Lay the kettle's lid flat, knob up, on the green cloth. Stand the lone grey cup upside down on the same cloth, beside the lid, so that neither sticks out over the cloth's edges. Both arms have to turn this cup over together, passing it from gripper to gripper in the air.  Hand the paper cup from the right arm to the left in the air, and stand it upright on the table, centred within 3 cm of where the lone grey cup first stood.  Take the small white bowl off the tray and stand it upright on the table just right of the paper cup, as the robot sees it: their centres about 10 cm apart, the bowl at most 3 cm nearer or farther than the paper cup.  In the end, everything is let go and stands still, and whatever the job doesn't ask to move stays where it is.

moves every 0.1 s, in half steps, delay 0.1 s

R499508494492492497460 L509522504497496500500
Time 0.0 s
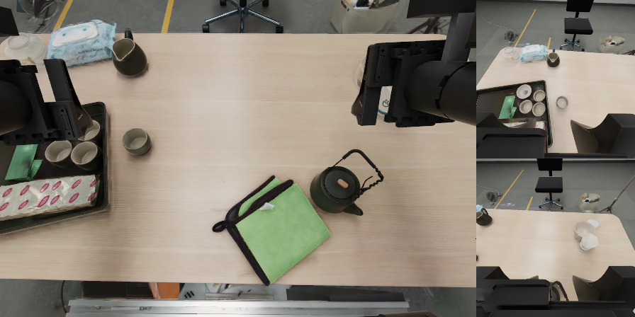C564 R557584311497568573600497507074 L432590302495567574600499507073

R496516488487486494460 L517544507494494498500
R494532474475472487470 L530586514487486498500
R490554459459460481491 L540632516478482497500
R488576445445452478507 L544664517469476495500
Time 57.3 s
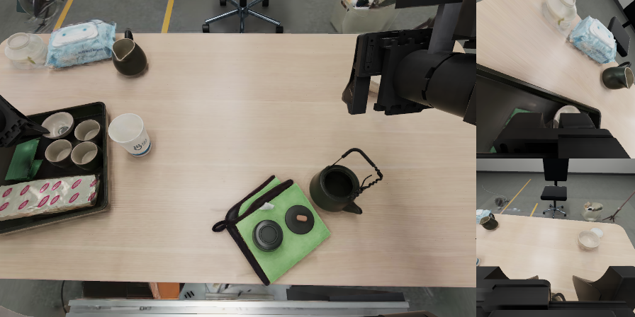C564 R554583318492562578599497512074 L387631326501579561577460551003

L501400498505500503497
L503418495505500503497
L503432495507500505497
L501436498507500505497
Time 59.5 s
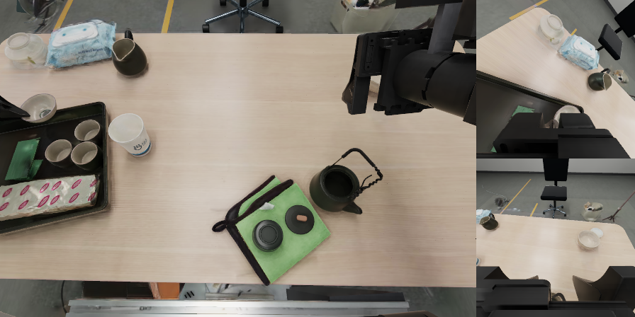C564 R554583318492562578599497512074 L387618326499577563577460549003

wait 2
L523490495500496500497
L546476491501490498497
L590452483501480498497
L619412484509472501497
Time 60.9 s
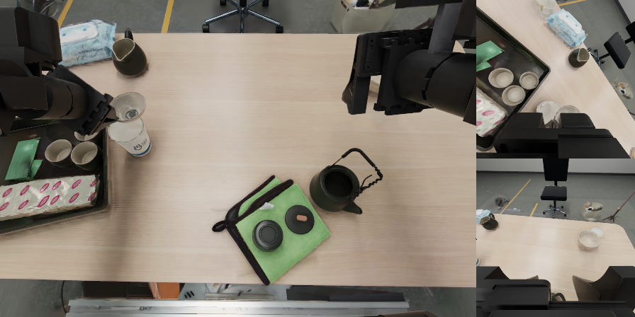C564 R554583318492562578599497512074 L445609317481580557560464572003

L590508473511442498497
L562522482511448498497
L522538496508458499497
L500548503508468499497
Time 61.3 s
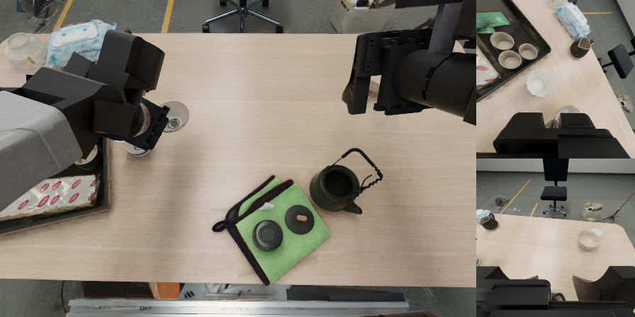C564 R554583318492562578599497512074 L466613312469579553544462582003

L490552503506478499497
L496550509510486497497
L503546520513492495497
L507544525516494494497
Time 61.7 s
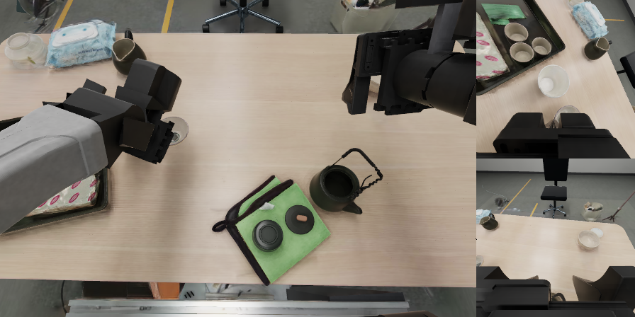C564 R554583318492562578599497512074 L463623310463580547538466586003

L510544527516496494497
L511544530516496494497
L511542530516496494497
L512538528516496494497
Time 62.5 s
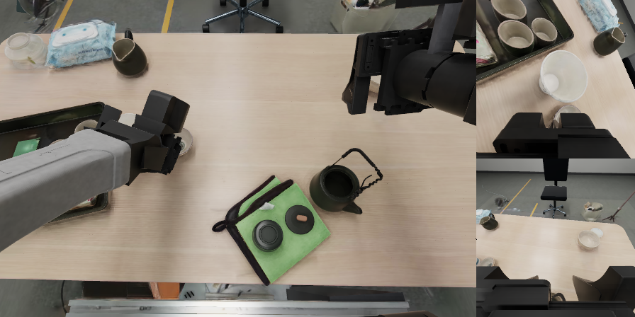C564 R554583318492562578599497512074 L463636312463578550537463585003

L506500509508498496497
L506500509508498496497
L504500508505498496497
L504498505
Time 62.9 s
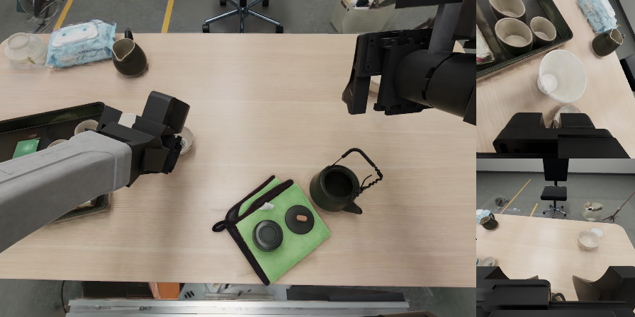C564 R554583318492562578599497512074 L464637313464578551536461585003

L503498502
hold
hold
hold
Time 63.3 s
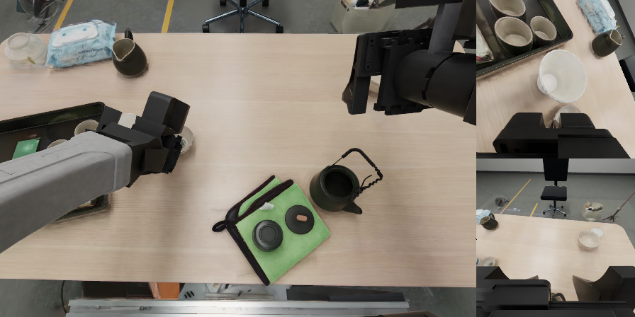C564 R554583318492562578599497512074 L464637313464578552535460585003

hold
L502500501501500498523
L502500501501500498523
L502500501500500500520
hold
L500502497
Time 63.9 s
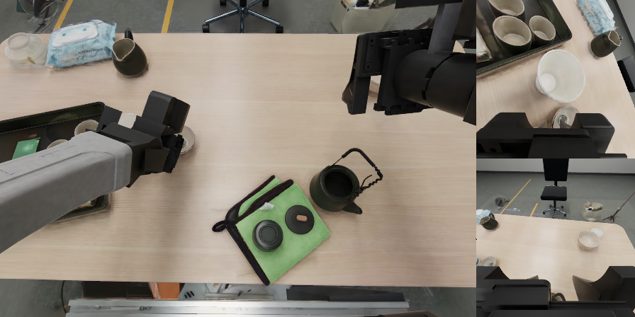C564 R554583318492562578599497512074 L464636313464577552535459584027

hold
L503478490
L507452483
L511404478
L511352481
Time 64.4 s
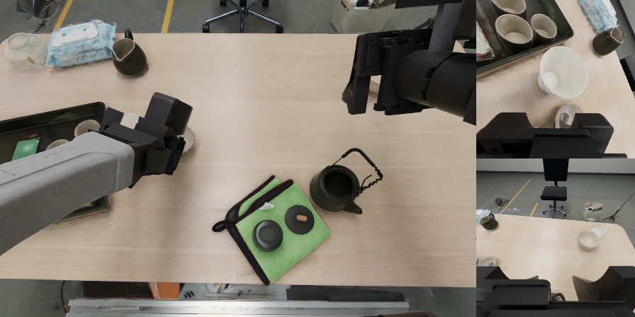C564 R554583318492562578599497512074 L465636311464579549536463586026

L505312489507500497500
L498304486507498497500
L487348474
L484394464493498507500
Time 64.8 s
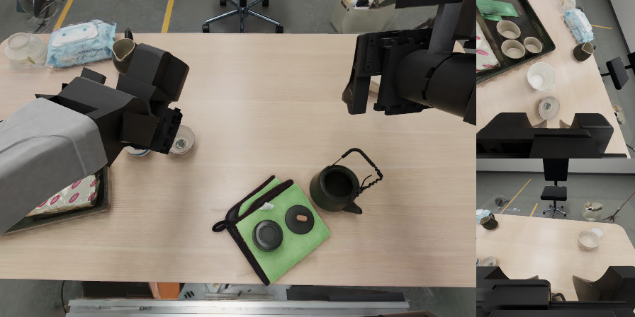C564 R554583318492562578599497512074 L469607314467576556534454582026

L480446459489498509500
L481472464490498507500
L482480473494498505540
L486476482498498503540
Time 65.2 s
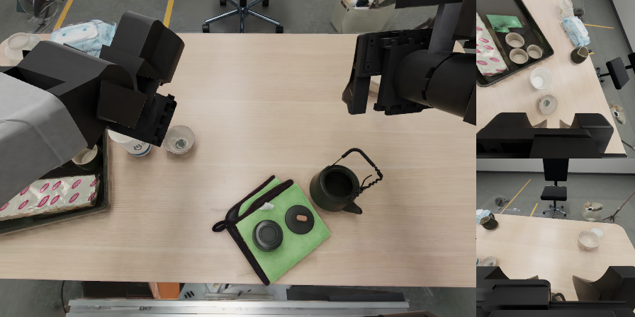C564 R554583318492562578599497512074 L469604311466578552535459584033

L488474489500498503535
L489472492503498502513
L491472496
L492476497
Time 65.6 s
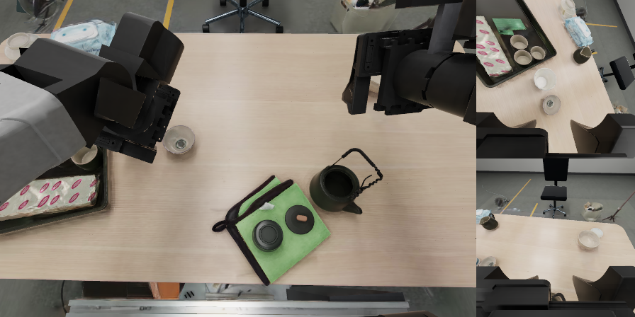C564 R554583318492562578599497512074 L468604309464579550536462585073

L496480499
L497488500
hold
hold
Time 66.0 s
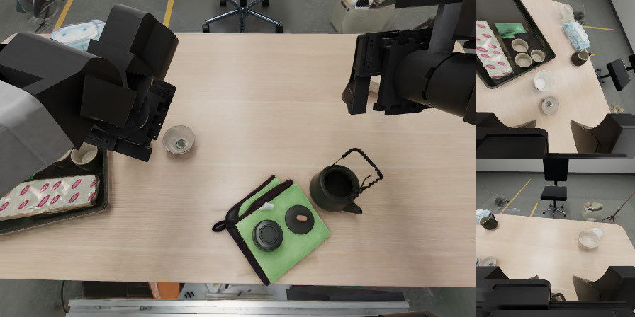C564 R554583318492562578599497512074 L467600309464577552535459584073

hold
hold
hold
hold
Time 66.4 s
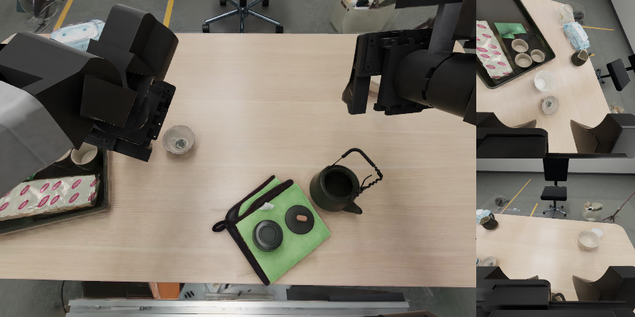C564 R554583318492562578599497512074 L467600309464577552535459584073

hold
hold
hold
hold
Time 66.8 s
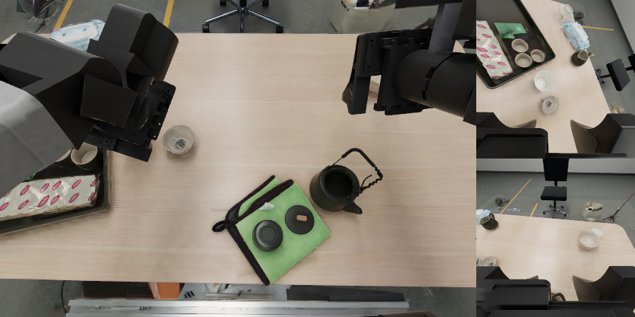C564 R554583318492562578599497512074 L467600309464577552535459584073

hold
hold
hold
hold
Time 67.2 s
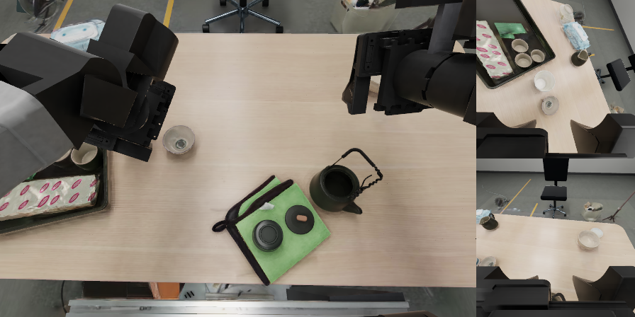C564 R554583318492562578599497512074 L467600309464577552535459584073

done
